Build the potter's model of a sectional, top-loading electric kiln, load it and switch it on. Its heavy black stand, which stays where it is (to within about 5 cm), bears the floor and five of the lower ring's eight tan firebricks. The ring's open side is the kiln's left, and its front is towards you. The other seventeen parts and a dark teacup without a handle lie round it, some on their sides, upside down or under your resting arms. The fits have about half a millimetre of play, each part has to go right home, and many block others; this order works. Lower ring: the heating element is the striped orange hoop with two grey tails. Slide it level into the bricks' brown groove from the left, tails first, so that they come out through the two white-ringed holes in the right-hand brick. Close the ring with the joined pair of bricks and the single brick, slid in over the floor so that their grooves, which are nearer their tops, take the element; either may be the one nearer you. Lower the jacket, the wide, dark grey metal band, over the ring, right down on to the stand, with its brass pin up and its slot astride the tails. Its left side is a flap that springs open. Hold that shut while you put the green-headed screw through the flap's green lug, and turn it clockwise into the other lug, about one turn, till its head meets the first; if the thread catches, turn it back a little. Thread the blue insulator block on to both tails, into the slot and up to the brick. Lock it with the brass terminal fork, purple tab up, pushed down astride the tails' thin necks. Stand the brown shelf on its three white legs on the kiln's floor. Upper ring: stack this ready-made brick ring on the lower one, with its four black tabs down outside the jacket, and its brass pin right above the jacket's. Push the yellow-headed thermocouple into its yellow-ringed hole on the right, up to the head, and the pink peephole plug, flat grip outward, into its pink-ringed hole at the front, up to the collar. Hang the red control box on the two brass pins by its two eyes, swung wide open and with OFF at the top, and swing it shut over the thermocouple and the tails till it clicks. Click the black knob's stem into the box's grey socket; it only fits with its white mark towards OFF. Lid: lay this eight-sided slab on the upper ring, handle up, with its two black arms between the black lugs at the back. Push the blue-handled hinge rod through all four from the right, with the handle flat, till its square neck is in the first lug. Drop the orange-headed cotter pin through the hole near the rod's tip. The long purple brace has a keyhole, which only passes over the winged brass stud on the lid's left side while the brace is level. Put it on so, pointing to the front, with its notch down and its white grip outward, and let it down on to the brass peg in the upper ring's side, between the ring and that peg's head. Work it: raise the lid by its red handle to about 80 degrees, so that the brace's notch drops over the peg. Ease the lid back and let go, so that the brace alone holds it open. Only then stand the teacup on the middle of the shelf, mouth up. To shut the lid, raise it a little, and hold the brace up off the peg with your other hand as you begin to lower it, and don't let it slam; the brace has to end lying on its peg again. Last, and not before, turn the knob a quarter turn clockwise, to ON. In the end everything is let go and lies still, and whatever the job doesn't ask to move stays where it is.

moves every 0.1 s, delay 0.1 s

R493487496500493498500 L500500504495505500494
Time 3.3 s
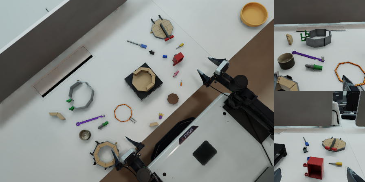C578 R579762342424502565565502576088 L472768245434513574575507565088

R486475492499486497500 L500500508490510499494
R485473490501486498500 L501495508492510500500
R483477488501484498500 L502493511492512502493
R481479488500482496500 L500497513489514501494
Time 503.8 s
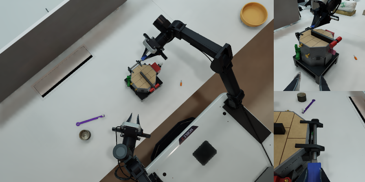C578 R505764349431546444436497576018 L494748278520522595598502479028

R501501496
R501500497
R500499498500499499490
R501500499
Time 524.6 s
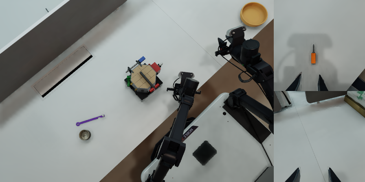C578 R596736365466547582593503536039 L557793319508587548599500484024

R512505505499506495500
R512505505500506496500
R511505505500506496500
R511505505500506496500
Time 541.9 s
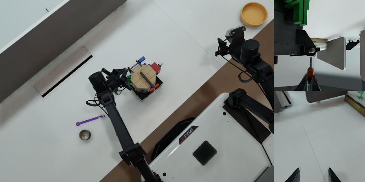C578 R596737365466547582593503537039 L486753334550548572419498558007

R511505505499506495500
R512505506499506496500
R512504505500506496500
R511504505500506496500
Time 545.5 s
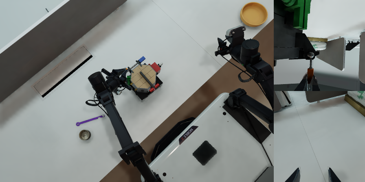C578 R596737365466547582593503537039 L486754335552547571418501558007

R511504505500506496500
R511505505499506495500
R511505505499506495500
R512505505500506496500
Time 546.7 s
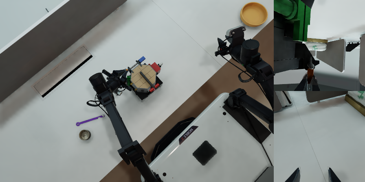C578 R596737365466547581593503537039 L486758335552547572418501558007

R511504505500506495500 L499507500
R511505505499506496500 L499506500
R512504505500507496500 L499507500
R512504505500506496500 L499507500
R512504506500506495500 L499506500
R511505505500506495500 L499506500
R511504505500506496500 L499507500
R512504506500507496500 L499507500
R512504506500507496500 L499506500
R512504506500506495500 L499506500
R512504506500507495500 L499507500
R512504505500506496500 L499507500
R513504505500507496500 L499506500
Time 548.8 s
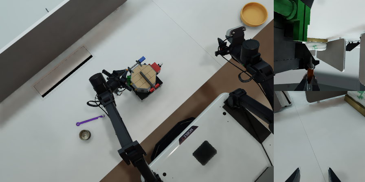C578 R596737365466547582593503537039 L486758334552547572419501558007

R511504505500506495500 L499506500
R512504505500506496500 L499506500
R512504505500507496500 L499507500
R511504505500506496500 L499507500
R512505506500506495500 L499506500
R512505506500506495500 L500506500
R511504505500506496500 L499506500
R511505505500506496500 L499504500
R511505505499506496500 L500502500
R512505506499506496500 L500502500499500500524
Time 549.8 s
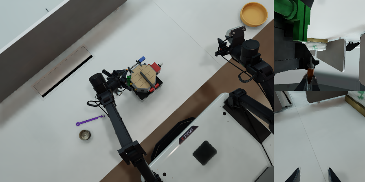C578 R596737365466547582593503537039 L486758334552547572418502558007

R512505505500506495500 L500503500500500500524
R511504505500506495500 L500503500500500500517
R511504505500507496500 L500502500
R512504505500507496500
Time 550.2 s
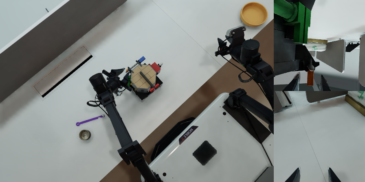C578 R596737365466547581593504537039 L486758334552547571418502558029

R513504506500507495500
R513504506500507495500
R512504506500507495500
R513504506500507495500
R513504506500506496500 L495496493
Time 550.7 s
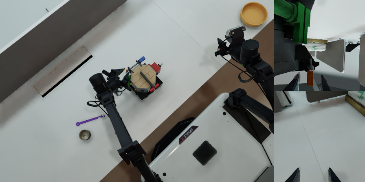C578 R596737365466547581593503537039 L486758334551547571418502558029

R512504505500506496500 L490491486
R511504505500506496500 L484488475498501502500
R511504505500506496500 L483486469496503504500
R511504505500506496500 L491490479497504503500
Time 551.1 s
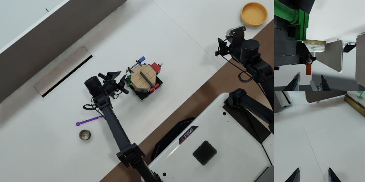C578 R596737365466547582593503536039 L481756329550550571418501557029

R511504505500506495500 L492497477495505506500
R511504505500506495500 L489502471492507510500
R511505505499506496500 L490505474492506509500
R512504506500507496500 L486511471490505510500
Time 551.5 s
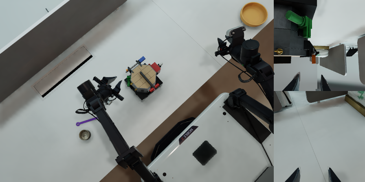C578 R596737365466547581593503537039 L476753320548558565421496562029

R512504505500506496500 L486513468489507512500
R512504505500506496500 L491510476491506509500
R511504505500506495500 L488513474490506510500
R512505506499506495500 L486517471489507513500
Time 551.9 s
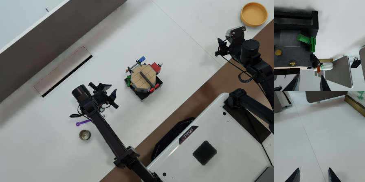C578 R596737365466547582593503537039 L470756311543571556426492567029

R512505506499506496500 L490514477491505509500
R511504505500506496500 L488514477491505510500
R511504504500506496500 L486516474490507512500
R512504505500506495500 L490513479492505509500
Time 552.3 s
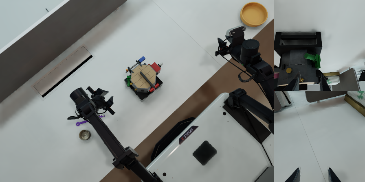C578 R596737365466547582593504537039 L465761302536582545433489573029

R512504505500506495500 L488514478491505510500
R511505505500506496500 L485516476490507513500
R511505505499506496500 L488512481492505510500
R511505505500506496500 L484514481492505510500
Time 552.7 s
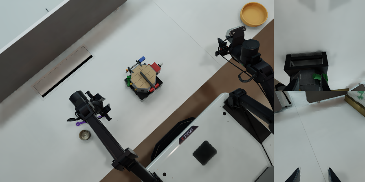C578 R596737365466547582593504537039 L460768294527590534439488579029

R512505505500506495500 L481517479491507513500
R512504505500506495500 L485513482492505510500
R511505505499506496500 L483513483492505511500
R511505505499506496500 L479516481491507513500
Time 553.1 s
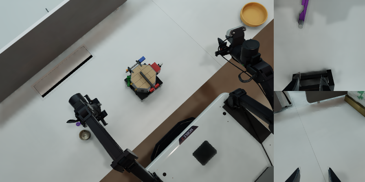C578 R596737365466547582593504537039 L454774288516596524446488583029

R511505505500506495500 L482514484492505511500
R512504505500506495500 L479514484492505511505
R512504505500506496500 L475515483491506513505
R512504505500507496500 L478512485492505511500
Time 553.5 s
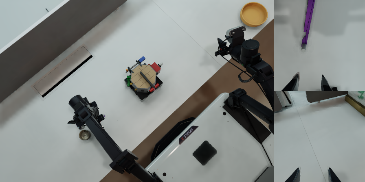C578 R596737365466547581593504537039 L446780283504599515453489588032

R512504505500507496500 L475512485491505511500
R512505506499506495500 L472515485490506512500
R512505506499506495500 L475515486491506510500
R511505505500506495500 L474515486491505510500
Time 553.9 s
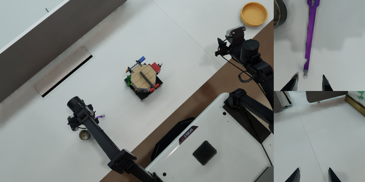C578 R596737365466547581593503537039 L437784278490599506461491591034

R512504505500507496500 L473512488491505510500
R512504505500507496500 L473512488491505510500
R512505505500507495500 L480510490493504507500
R512505505500506495500 L483506492494503506500
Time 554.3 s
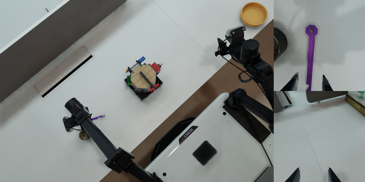C578 R596737365466547581593503537039 L428789274479598499467494594034

R513505506500507496500 L485506493494502505500
R512505505499506496500 L487505494495502504500
R512505505499506496500 L488503495496502504500
R512505505499506495500 L489503495496502503500
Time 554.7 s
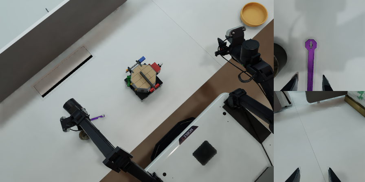C578 R596737365466547582593503537039 L423791273474597496470496595034

R512505505500506495500 L490503495496501503500
R512505505500506495500 L491503494496501503500
R511504505500506496500 L491503495496501503500
R511505505499506496500 L492503496496501503500
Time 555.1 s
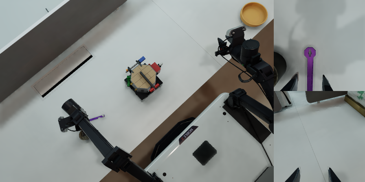C578 R596737365466547582593503537039 L420791272471596495471497596034

R511505505499506496500 L496503496497501502500
R511505505500506496500 L498501496
R512504505500506495500 L499500496
R512504505500506495500 L498499497
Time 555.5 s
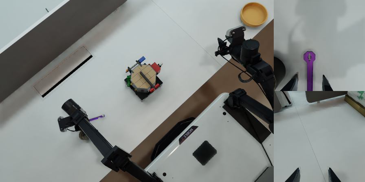C578 R596737365466547582593503537039 L419793272470595494472497596034

R511505505499506496500 L498499497
R511505505499506496500 L498498497
R512505505500506496500 L498498497
R512504505500506495500 L498498497
R512504505500506495500 L499499497
R511505505499506496500 L499499497
R511505505499506496500 L499499496
R511505505500506496500 L499499497
R512504505500506495500 L499499497
R512504505500506495500 L499499497
R511505505500506496500 L499499497
R511504505500506496500 L499499496
R511504505499506496500 L499499496
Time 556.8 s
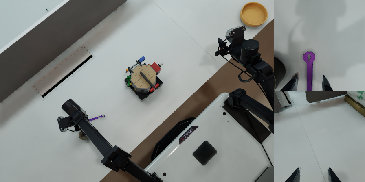C578 R596737365466547582593503537039 L418792272470595494473497596034

R511505505499506496500 L499500497
R511505505500506495500 L499500497
R512504505500506495500 L499499497
R512504505500506496500 L499499497
R512505505500506496500 L500499497
R512505505500506496500 L500499498
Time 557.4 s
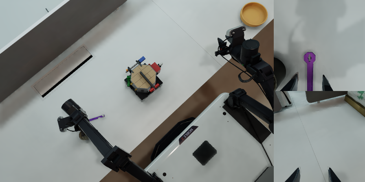C578 R596737365466547582593503537039 L418792272469595494473497596034

R511505505499506495500 L499500497
R511505505499506495500 L500499497
R512505505500507496500 L500499498
R512504505500506496500 L500500497
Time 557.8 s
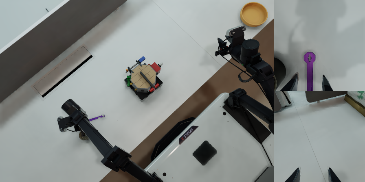C578 R596737365466547582593503537039 L418792272469595494473497596034

R512504505500506495500 L500499497
R511505505499506495500 L499499498
R511505505499506496500 L499499498
R512504505500506496500 L500499497
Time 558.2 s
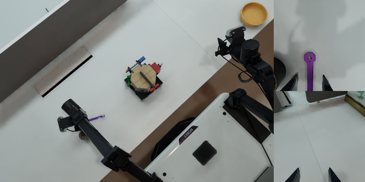C578 R596737365466547581593503537039 L418792272469595494473497596034

R512504505500506496500 L500500497
R511504505500506495500 L500500497
R511505505500506495500 L500500497
R512505505499507496500 L500500497
R512505506499507496500 L500500497
R512505505500506495500 L500500498
R512504505500506495500 L499499498
R512504505500506496500 L499499498
R512505505500507496500 L499499498
R511504505500506496500 L499499498
R512505506500506495500 L500499498
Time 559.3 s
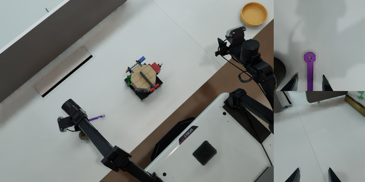C578 R596737365466547582593503537039 L418792272469595494473498596034

R512505506500506495500 L500500498
R511505505499506496500 L500501498
R511504505499506496500 L500501498
R512505505500506496500 L498509496498499500500
R512504505500507495500 L497516495
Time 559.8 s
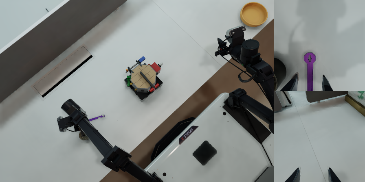C578 R596737365466547581593503537039 L418792271469595493473498596034

R512504505500506495500 L496519494499498500500
R512505506499506495500 L496516495
R512505505500506496500 L496513498
R512505505500506496500 L496511499
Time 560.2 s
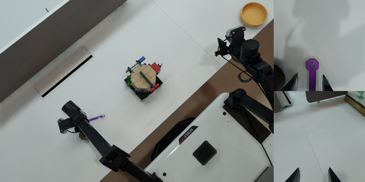C578 R596737365466547582593503537039 L417797270469595492471498596034

R512504505500507496500 L497511498
R511505506499506496500 L497511498
R511505506499506495500 L498511498
R511504505500506495500 L498511498
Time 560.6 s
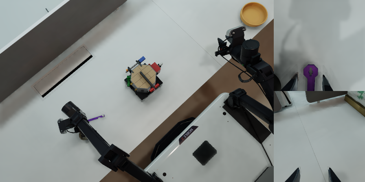C578 R596737365466547581593503537039 L415800270469595493471498596034

R512503505500506496500 L499508498
R512504505500506496500 L499505499
R511504505500506496500 L500504499
R511504505500506495500 L501504499
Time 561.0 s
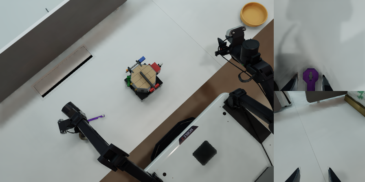C578 R596737365466547582593503537039 L415802269469595492471498596034

R511504505500506495500 L500503499
R512504505500506496500 L501503499
R512504505500507496500 L501503499
R511504505500506496500 L501503499
R512505505500506495500 L501503499
R512505505500506495500 L501503499
R512505505499506496500 L500502500
R512505506499506496500
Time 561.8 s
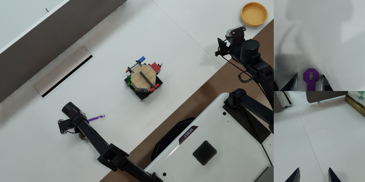C578 R596736365466547582593503537039 L415802269469595492471498596034

R511505505499506496500
R511505505500506495500
R511504505500506495500
R511504505500506496500
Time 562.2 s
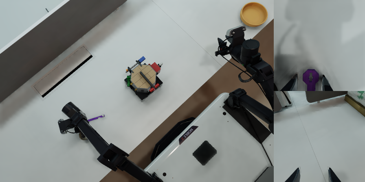C578 R596737365466547581593504537039 L415803269469595492471498596034

R512505505500507496500
R512504505500507495500
R512505506500507495500
R513505506499507495500
R513504506500506496500
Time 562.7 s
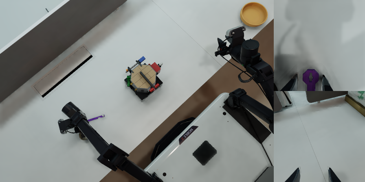C578 R596737365466547581593503537039 L415803269469595492471499596034

R512504505500506496500
R511504505500506496500
R511505505499506496500
R511505505500506495500
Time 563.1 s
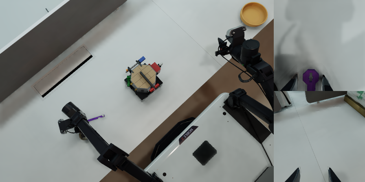C578 R596737365466547582593503536039 L415803269469595492471499596034

R511505505500506495500
R512505505500506496500
R512504505500507496500
R511504505500506496500
R512505506499506495500 L500500500500500500476
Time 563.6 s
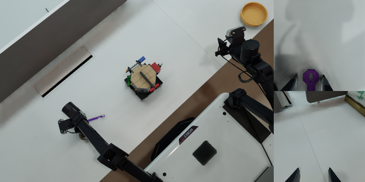C578 R596737365466547582593503537039 L415803269469595492471499596034

R512505506499506495500 L500500500500500500476
R512504505500506496500 L500500500500500500487
R512504505500506496500 L500500500500500500490
R511504505500506496500 L500500500500500500490
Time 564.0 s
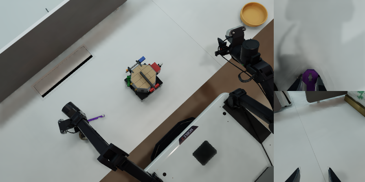C578 R596737365466547582593503537039 L415803269469595492471499596021

R511505505500506495500 L500500500500500500490
R511505505500506495500
R511505505499506496500
R512505505499507496500
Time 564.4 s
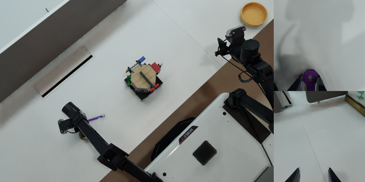C578 R596737365466547582593503537039 L415803269469595492471499596021

R512505505500506496500
R512505505500506495500
R511505505500506495500
R512505506499506496500
R512505506499507496500
R511505505500506495500
R512504505500506495500
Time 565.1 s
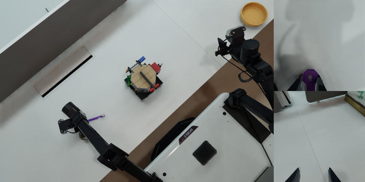C578 R596737365466547581593504537039 L415803269469595492471499596021

R512504505500507495500
R512504505500507496500
R513504505500507496500
R513504506500507496500
